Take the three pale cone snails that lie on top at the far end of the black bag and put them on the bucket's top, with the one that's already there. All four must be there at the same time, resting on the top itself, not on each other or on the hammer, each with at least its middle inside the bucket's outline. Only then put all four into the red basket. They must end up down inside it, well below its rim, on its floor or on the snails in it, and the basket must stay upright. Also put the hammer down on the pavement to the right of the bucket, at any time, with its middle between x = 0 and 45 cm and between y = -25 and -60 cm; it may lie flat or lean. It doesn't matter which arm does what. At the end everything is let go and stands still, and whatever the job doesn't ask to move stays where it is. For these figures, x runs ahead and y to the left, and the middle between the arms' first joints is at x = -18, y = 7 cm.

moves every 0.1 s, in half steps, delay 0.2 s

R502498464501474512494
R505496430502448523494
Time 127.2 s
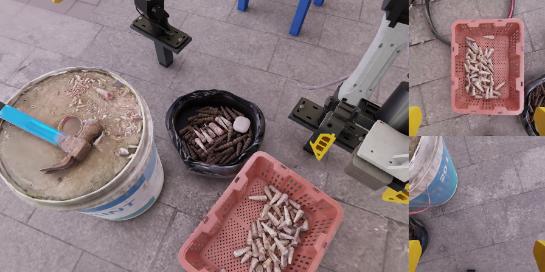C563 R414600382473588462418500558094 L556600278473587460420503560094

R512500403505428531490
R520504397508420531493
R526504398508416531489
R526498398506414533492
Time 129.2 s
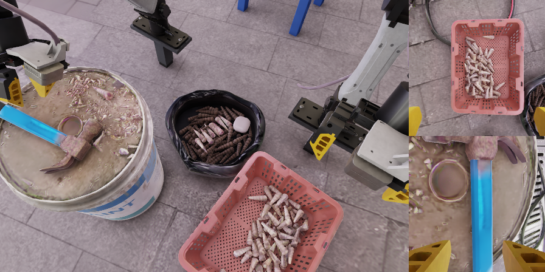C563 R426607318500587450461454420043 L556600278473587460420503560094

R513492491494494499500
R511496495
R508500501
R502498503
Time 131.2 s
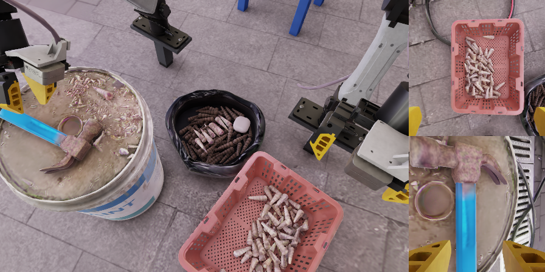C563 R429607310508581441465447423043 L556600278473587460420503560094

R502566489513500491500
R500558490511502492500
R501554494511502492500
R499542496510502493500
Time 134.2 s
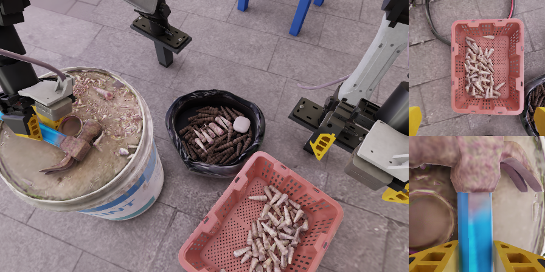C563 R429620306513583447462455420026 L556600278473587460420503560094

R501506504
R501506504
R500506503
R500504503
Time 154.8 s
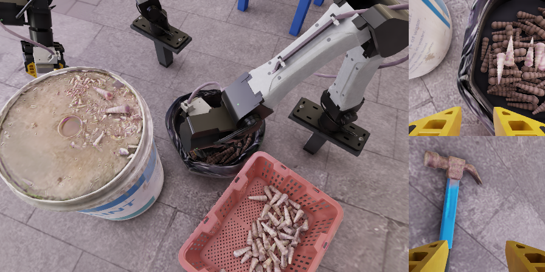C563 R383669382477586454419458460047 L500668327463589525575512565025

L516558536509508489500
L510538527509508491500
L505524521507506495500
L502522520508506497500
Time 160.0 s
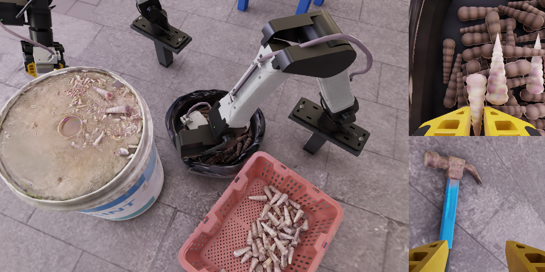C563 R383669382477586454419458460047 L500696337474591533579501561009

L486412490497476507500
L495382489498458504500
L504366488497444500500
L504350485497432500500
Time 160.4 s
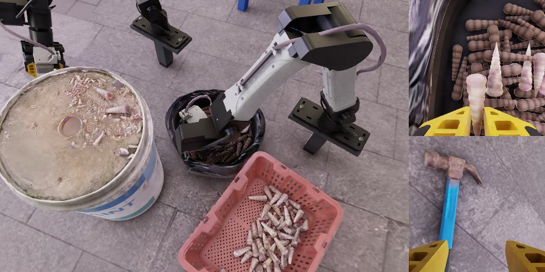C563 R383669382477586454419458460047 L499684337471591531575502566009

L502344486497426500500
L495340486497424502500
L490332483496424505500
L487332478495422506500
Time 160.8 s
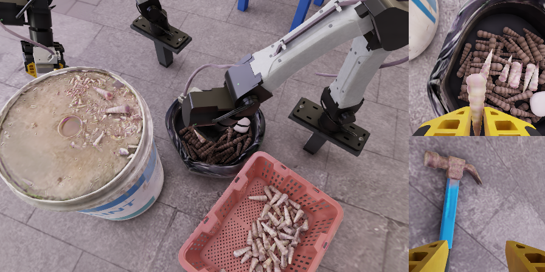C563 R383669382477586454419458460047 L502663336466591522555500584009

L483330473494420509500
L464328467495420513500
L447324459497420520500
L412340442497426527500
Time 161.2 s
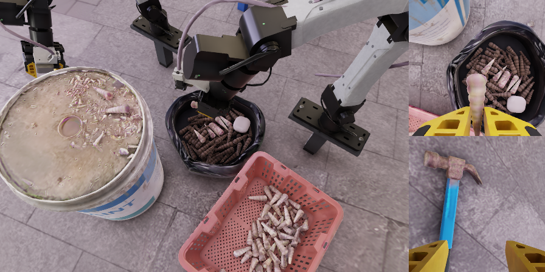C563 R383669382477586454419458460047 L501632334460591507519501598009

L386370429500434527500
L377434411500448517500
L381478398498456511500
L379502382495462511500
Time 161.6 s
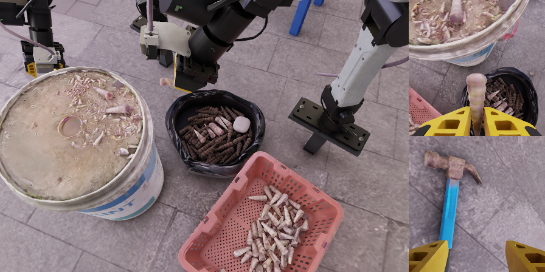C563 R383669382477586454419458460047 L486608328446584496494501600009

L374506381493468515500
L397522404494476512500
L422540425496482508500
L456548453498486501500
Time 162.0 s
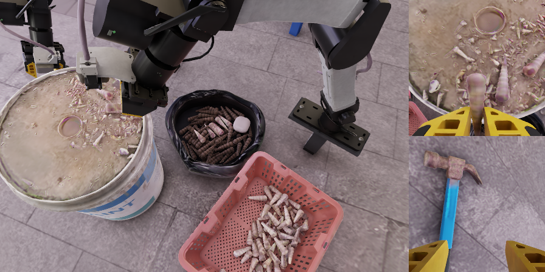C563 R383669382477586454419458460047 L463608311442580486478500597009

L477550467498488497500
L492544479499490496500
L502552482500490490500
L504542482499490491500
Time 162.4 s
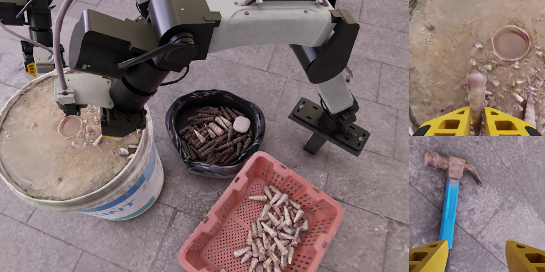C563 R383669382477586454419458460047 L457614307441580485476500597009

L502524482499490496500
L502518482498490497500
L502516482498490497500
L502516482498490497524
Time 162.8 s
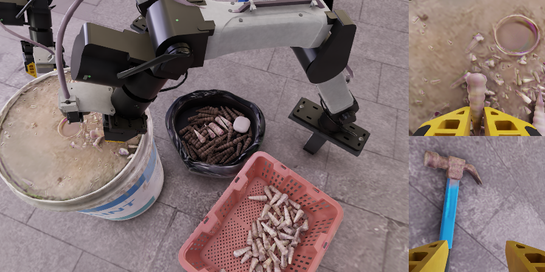C563 R383669382477586454419458460047 L457618307443581486476500597009

L502516482498490497524
L500514483498490497513
L501512487499492498500
L500510490
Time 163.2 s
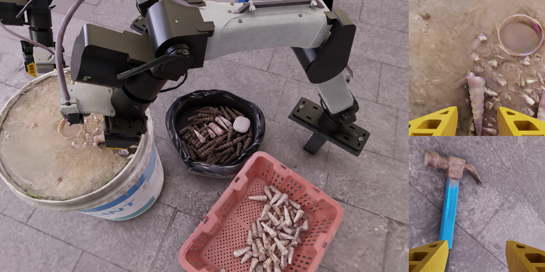C563 R383669382477586454419458460047 L457618306444581484473501596032

L501508494
hold
hold
hold
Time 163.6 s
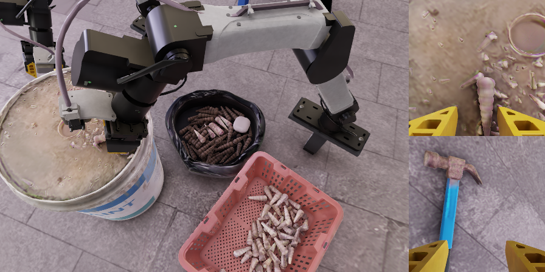C563 R383669382477586454419458460047 L458619304445582482471501596032

hold
L505474504499502506500
L512446506496502512500
L528418519496508515500
L549390531496512518500
L588388558498524511500
L618408583500536503500
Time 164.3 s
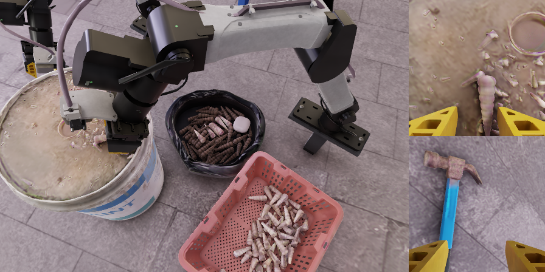C563 R383669382477586454419458460047 L460617305444581482471501596032

L629432602500548497500
L624448608499556496500
L604468612497568500500
L590484613495576503500
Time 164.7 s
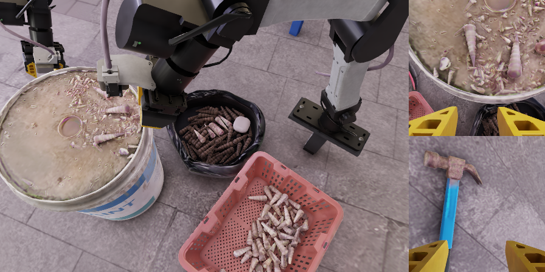C563 R383669382477586454419458460047 L477608314445583489483501598032

L577530595492584506500
L568564582487588506500
L552600563486588505500
L542616549487586502500
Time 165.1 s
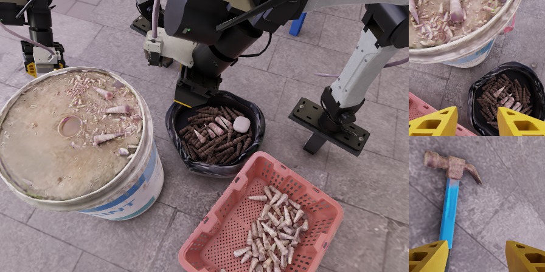C563 R383669382477586454419458460047 L493614328447585507520504598032

L529626538488584501500
L523626528488580504500
L508632521489574505500
L501640519491570501500
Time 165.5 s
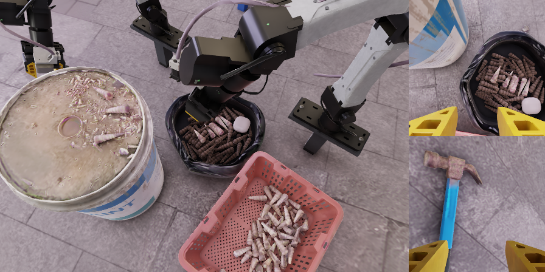C563 R383669382477586454419458460047 L498638333456587520555508583032

L500640524496558498500
L503636532500546497500
L509614537503530498500
L513596542507520495500
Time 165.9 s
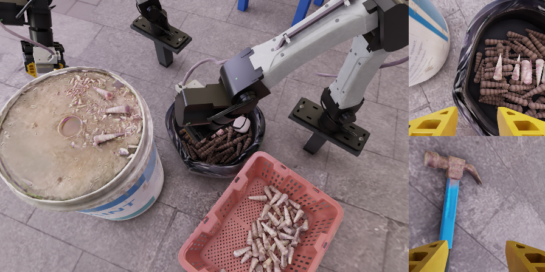C563 R383669382477586454419458460047 L498661334464590526574510567032

L514568547508516494500
L515556546509514491500
L510528535508510494500
L504508527507508500500
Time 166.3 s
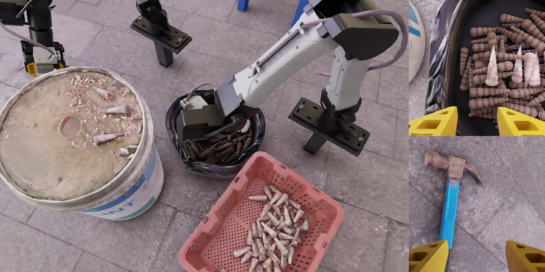C563 R383669382477586454419458460047 L500680338471591529579505561032

L498494521505508504500
L498492521505508504500
L498490521507508503500
L498490521507508503500
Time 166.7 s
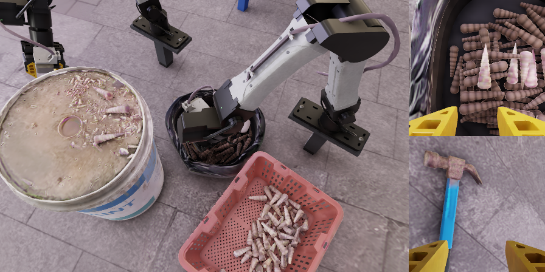C563 R383669382477586454419458460047 L501682338473592530579504561032

L498492518505506504500
L498492514504506502500
L499494508
L500494503
L497494500
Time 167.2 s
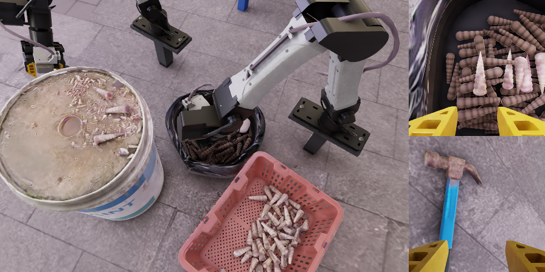C563 R383669382477586454419458460047 L501682341474591533581502559032

L497496500
L496496498
L496496498
L496496498
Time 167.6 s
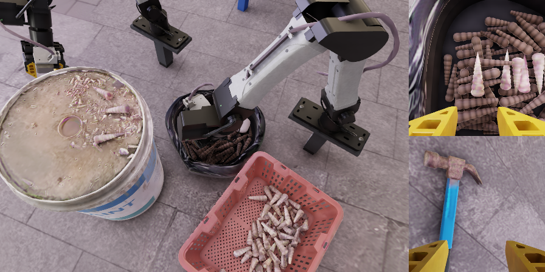C563 R383669382477586454419458460047 L501682341474590533581502558032

L496496498
L496496498
L496496498
L496496498
L485518503500498503500
L476542507
L482562513
L499576516502496489500
L506566513502496486500
L510558510501494487500
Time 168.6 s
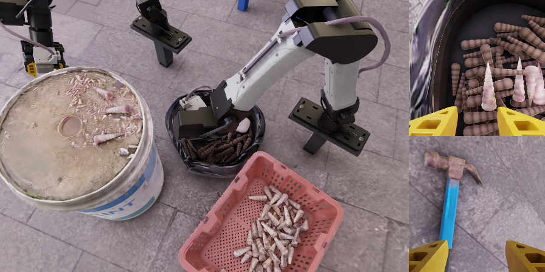C563 R383669382477586454419458460047 L497687343470590533582506556032

L506546505500494490500
L508538504501494492500
L508532501500496493500
L507526500500496493500
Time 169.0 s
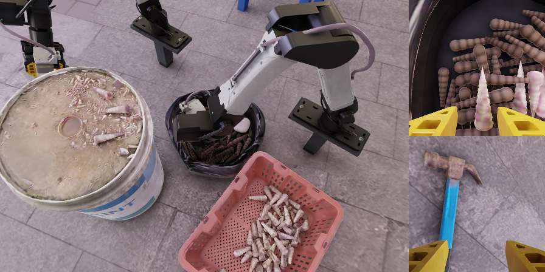C563 R383669382477586454419458460047 L498693345474590534582503557032

L508522501500496493500
L507522500500496493500
L507520500500496493500
L506520498500494493500
L504516499499496496500
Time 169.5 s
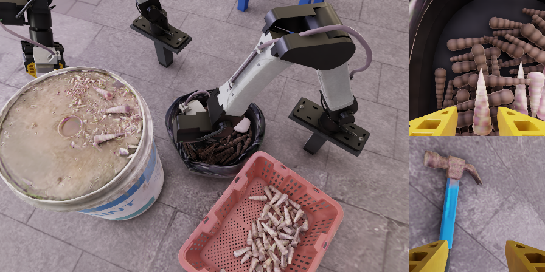C563 R383669382477586454419458460047 L498694345474590534582502557032

L500508497
L500504497
hold
L500502500500500500495
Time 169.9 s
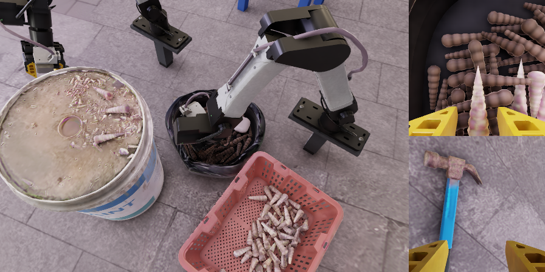C563 R383669382477586454419458460047 L499696345476591534581500558032

L500500500500500500495
L500500500500500500490
L500500500500500500490
L500500500500500500490
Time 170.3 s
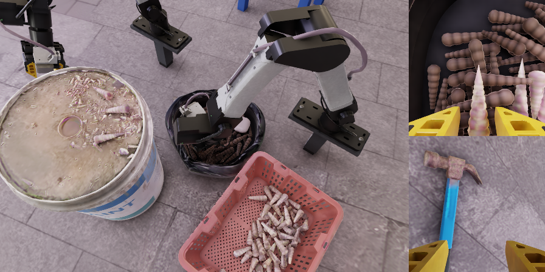C563 R383669382477586454419458460047 L499696345476591534581500558026

L500500500500500500490
L500500500500500500492
L500500500500500500493
L500500500500500500495
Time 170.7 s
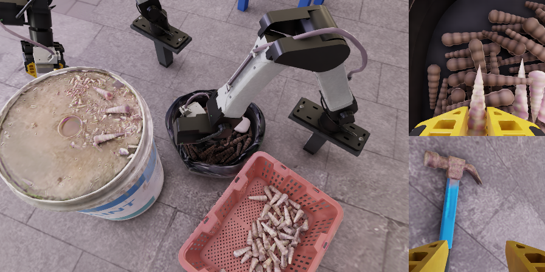C563 R383669382477586454419458460047 L499696345476591534581500558014

L500500500500500500495
L500500500500500500505
hold
hold
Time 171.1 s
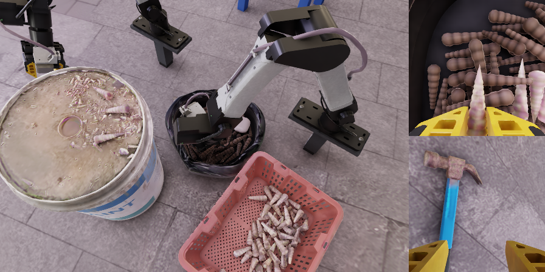C563 R383669382477586454419458460047 L499696345476591534581500558014

hold
L492482499499498506500
L484462494497498510500
L484440492497488510500
L485416489497480510500
L495384489497462507500
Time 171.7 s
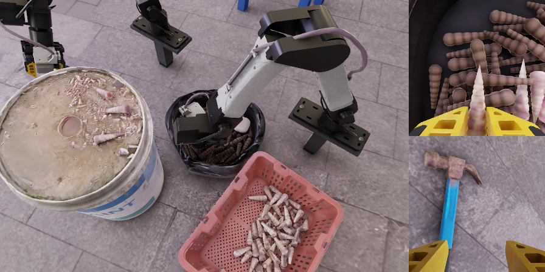C563 R383669382477586454419458460047 L498694344475591533580501559014

L505368489498448501500
L510352490500436500500
L514348488500430500500
L506344484500426503500
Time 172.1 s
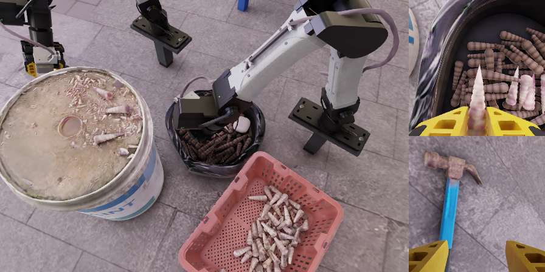C563 R383669382477586454419458460047 L497678343468591527569503572014

L494334482497424507500
L491330477497422510500
L490330473496420512500
L479330463498418514500
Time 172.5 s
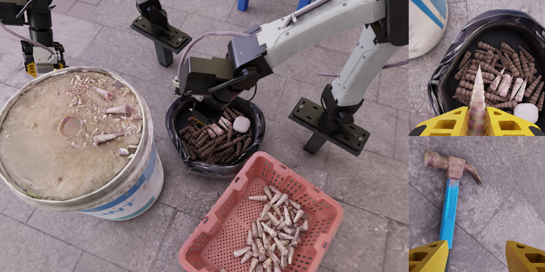C563 R383669382477586454419458460047 L500654342464592514541502591014

L470328458497416517500
L441334449501424526500
L419348442503432532500
L408390416502448530500
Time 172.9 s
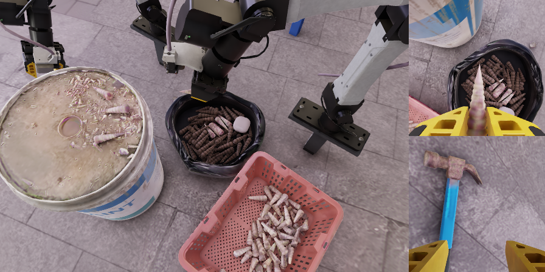C563 R383669382477586454419458460047 L494622337454588497499504600014

L407416394498462528500
L413452371495470523500
L415474367494478519500
L419496369493482515500
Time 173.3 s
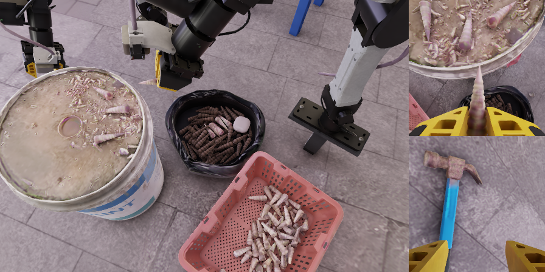C563 R383669382477586454419458460047 L479607326442580487479500598014

L417504373492486513500
L417504380492490513500
L415500384492492516500
L433514410492494513500
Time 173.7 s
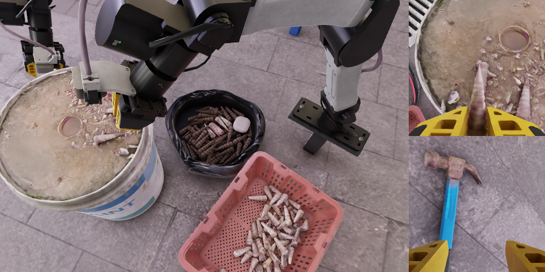C563 R383669382477586454419458460047 L461607302437574477465500594014

L454532435495498506500
L479542463498500497500
L491540477
L500532483498502497500
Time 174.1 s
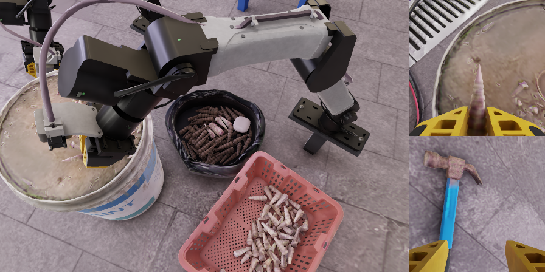C563 R383669382477586454419458460047 L451613292435571473462500592014

L510536486500502493500
L514524488500502493500
L512512486
L512508486
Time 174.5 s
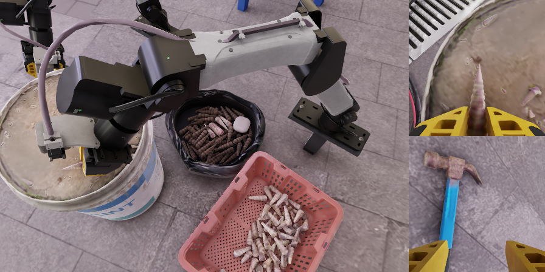C563 R383669382477586454419458460047 L449618291436572474462500593014

L512508486
L511508485498500497519
L511504485498500497519
L511500487499500498511
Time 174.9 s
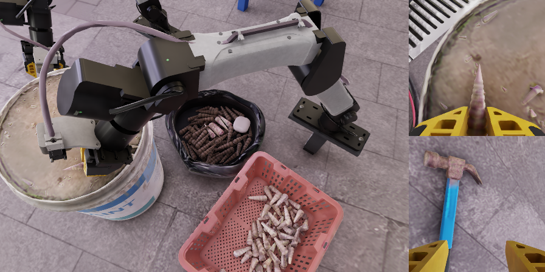C563 R383669382477586454419458460047 L450619291436572474463500593017

L508498494
L504498499
L502490503
L501488502
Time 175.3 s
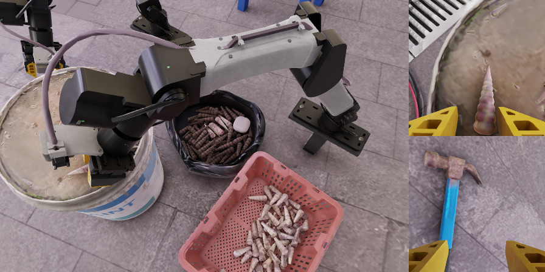C563 R383669382477586454419458460047 L451621289437574474462501593032

L501488502
L501490502
L501490502
L501490502
L501490502
L501490502
L501492502
L500496500
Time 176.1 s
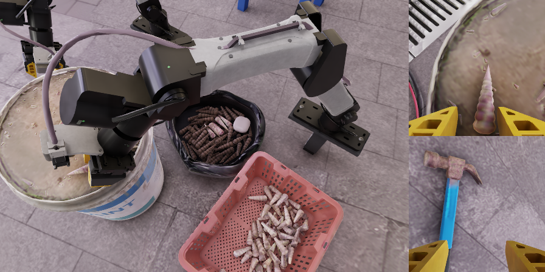C563 R383669382477586454419458460047 L451620289437573474463501593032

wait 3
L504480502498500504500
L508460504497500507500
L520448508497500507500
L530442511
